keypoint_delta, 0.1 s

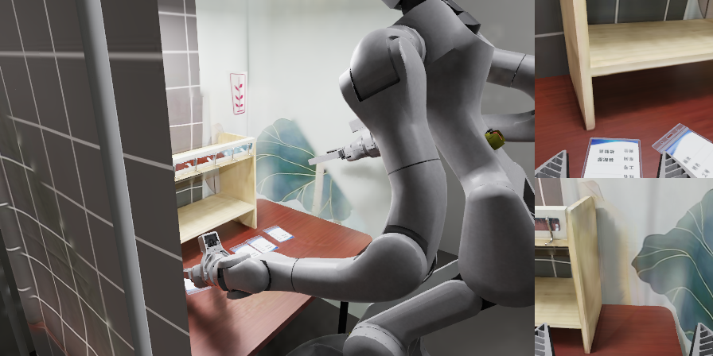R 188 356 1185, -74 40 55, 60 1 80, 119. L -203 599 873, -42 48 77, 87 -1 49, 75. Camera 668, 0 34 94, 100 0 0

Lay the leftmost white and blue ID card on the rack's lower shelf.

L498512503505502501497502498
